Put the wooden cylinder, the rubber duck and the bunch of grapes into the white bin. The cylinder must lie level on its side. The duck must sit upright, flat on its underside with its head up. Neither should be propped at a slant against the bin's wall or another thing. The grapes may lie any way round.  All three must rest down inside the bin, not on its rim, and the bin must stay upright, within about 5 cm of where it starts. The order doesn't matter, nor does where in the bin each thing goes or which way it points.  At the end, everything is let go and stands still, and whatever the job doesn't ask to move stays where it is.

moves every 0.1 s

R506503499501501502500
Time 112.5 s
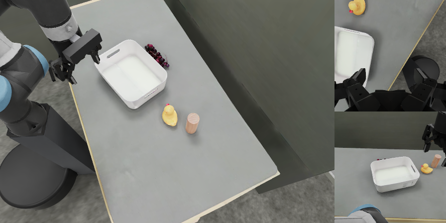C563 R439639351502600499439500421085

R511507498502503503500
R528516494506507508500
R543525492509510511500
R561535488514514515500
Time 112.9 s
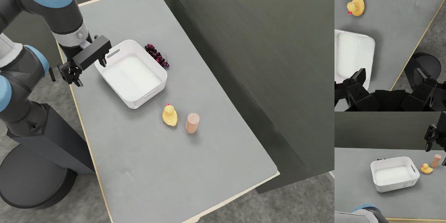C563 R444642350497600503435500424085

R574542486517517518500
R582547484520520520500
R587550483522521520500
R589552483523521520500
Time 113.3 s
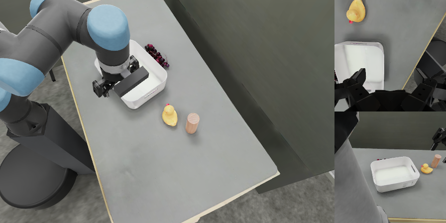C563 R463652346484597520424501434085

R590553483524522519500
R591553483525522518500
R591553483526522517500
R591553482527522516500
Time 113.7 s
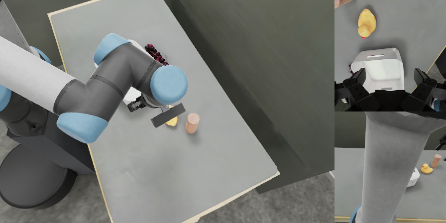C563 R485664342476587543414501449085

R592552482527521515500
R590551482527521513500
R588550483527520512500
R578545485524518510500
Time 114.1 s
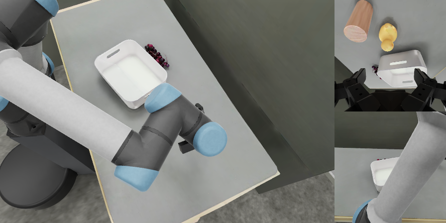C563 R507676337476572565406501465085

R569540487522516508500
R553531490517513506500
R539523492513510504500
R525515495508507503500
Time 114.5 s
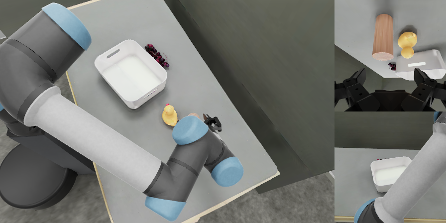C563 R521684335481560577403501476085

R514510497505504502500
R507506498503502501500
R503504499
R501502500
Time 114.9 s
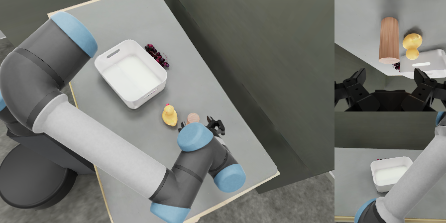C563 R524685334483558580402501478085

hold
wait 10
R500504501
R500507502
R500511504
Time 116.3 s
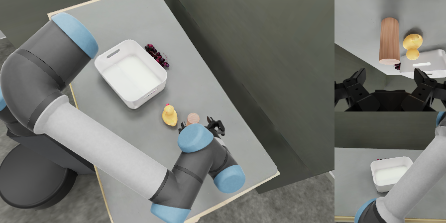C563 R524686334483557580402501479085

R499514505
R499515506
R498516507
R498516508
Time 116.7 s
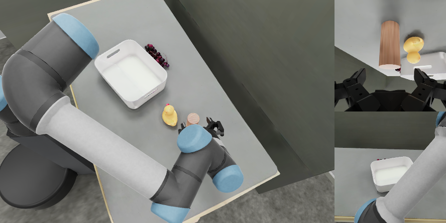C563 R524689335483558580402501479085

R498516508
R498516508
R498517508
R498517508
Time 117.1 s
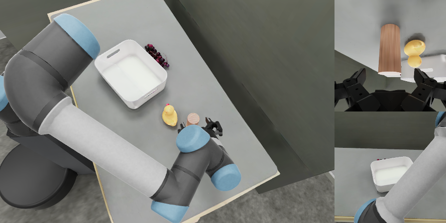C563 R524693336483558580402501479085

R498517508
R498517508
R498516508
R498516508
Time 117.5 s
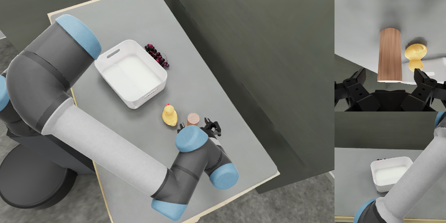C563 R524696338483558580402501479085

R498516508
R497516508
R497517508
R497517508
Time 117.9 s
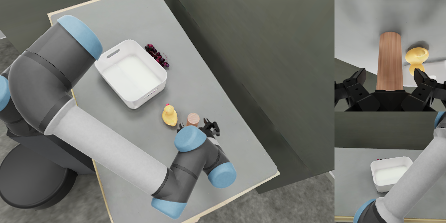C563 R523700339483558580402501479085

R498517508
R498513506
R498509505
R498506504
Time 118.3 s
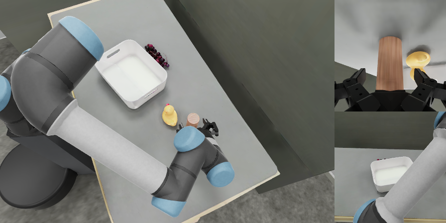C563 R523703340483558580402501479085

R499503503
R499502503
R499502503
R499502502
R499502502
R499502502
R499501502
R499501502
R499501502
R499501502
R499501502
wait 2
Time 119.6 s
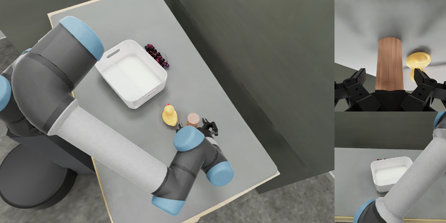C563 R523704341483557580402500478085

hold
hold
hold
hold
R500499499500500500460
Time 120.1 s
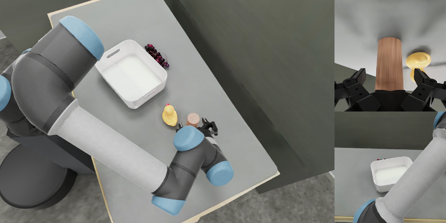C563 R523704341483557580402500478085

R500499499500500500460
R500499499500500500460
hold
R501499499500500500460
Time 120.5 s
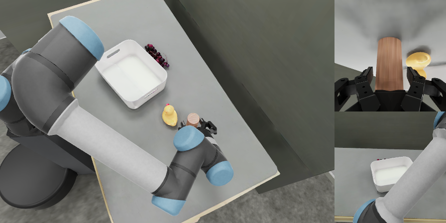C563 R523704341482557580402500478053

R501499499500500500460
R501499499500500500460
R501499499500500500460
R501500499500500500460
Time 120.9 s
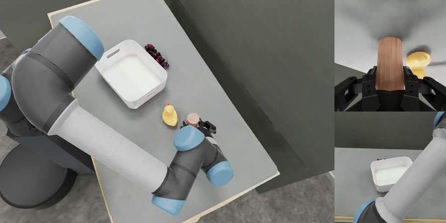C563 R523704341482557580402500478042

R501500499500500500460
R501500499500500500460
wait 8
R499492500
R499484501
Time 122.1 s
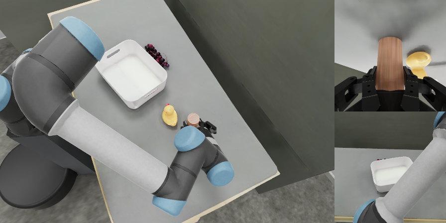C563 R523703341482557580402500478042

R495462504492506499490
R492441508485510497490
R479427520476517497490
R467419531470521496490
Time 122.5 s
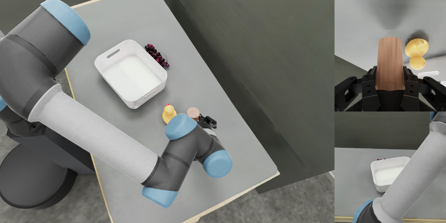C563 R521692342489566575401499486042

R451428546465524497490
R438439558463526498490
R427457567462527500490
R420472572461527502490
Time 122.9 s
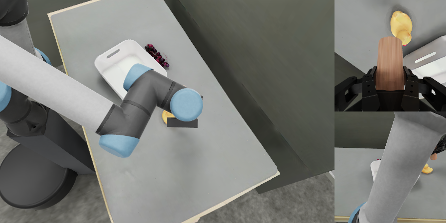C563 R508677355502585552400498506042

R416484575461528504490
R414491576462528506490
R413494576462528508490
R412495576463527510490
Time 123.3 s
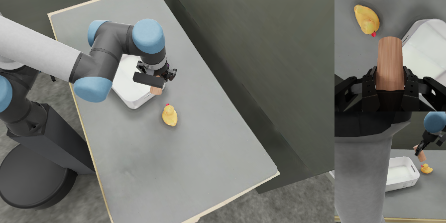C563 R489674374504598522404497529042

R412498575463527512490
R412501575464527514490
R413513573464527516490
R415524572465526518490
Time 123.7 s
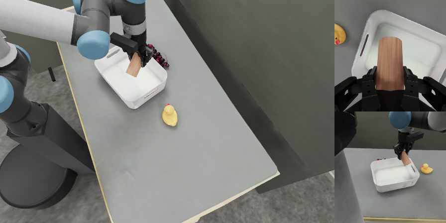C563 R468675392492599492414497551042

R425544562467526520490
R435561554468525521490
R452569539472523521490
R466571527476520520490
